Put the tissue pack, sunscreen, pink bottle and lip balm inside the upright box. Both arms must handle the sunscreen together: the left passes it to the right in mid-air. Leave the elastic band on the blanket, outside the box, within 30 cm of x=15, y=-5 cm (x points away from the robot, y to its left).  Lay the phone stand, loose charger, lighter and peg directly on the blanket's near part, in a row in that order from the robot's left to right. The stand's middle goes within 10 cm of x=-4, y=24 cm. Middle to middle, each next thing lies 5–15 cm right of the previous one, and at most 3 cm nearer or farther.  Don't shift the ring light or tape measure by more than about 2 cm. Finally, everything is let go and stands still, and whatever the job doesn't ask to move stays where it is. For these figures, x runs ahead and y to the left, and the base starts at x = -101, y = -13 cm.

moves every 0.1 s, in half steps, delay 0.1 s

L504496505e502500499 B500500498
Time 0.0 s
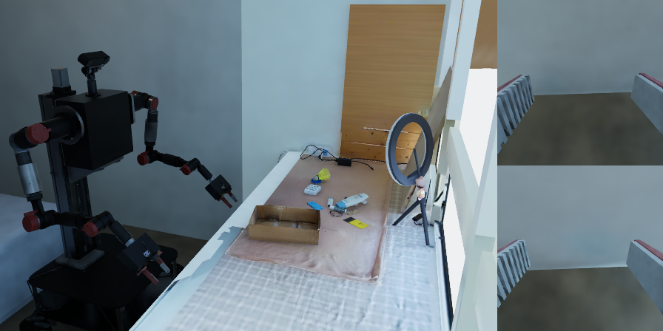C521 R420743591569568475464503407070e302704632 L479758781568570476465501406070e363706829 E500532

R502496499 L518482519504496499500e510500498
R502496499 L536466537507492497500e523498497
L553448556509490496500e535498495
L561432572511486496500e543496494
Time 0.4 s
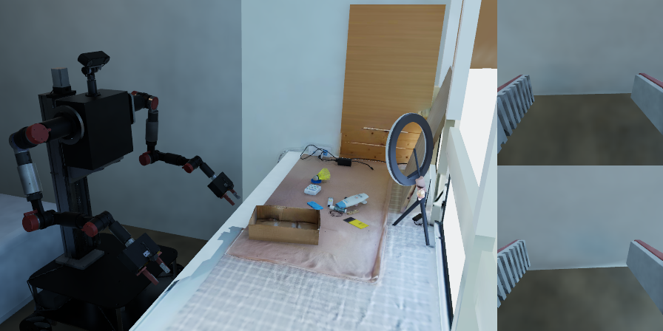C521 R420743591569568475463503407070e301704632 L483754786568570481468505405070e367706828 E500532

L567416585514482497500e553492492
L565400597514480497500e561490491
L559386603514478497500e565486491
L549380610513476499500e571480489
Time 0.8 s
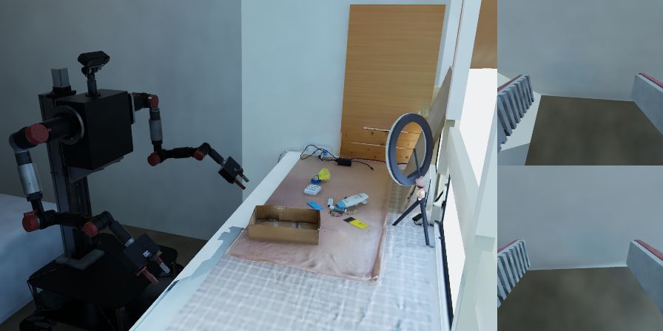C521 R420743591569568475463503407070e301704632 L496736805571570498481516403070e378704826 E500532

L535374613509476501500e574476490
L517372612504476500500e574472490
L500374606501474502500e574466490
L483380597497474503500e574462490
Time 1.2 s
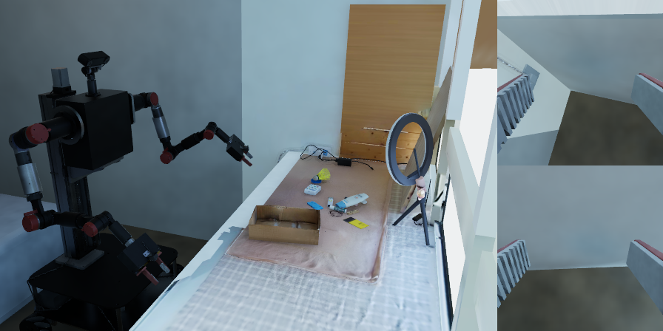C521 R420743591569568475463503407070e301704632 L501710829569571515498523403070e393698824 E500532

L469388588493476505500e572458491
L455400576490480506500e568454492
L446410563487482505500e562454492
L442424549484484504500e556454495
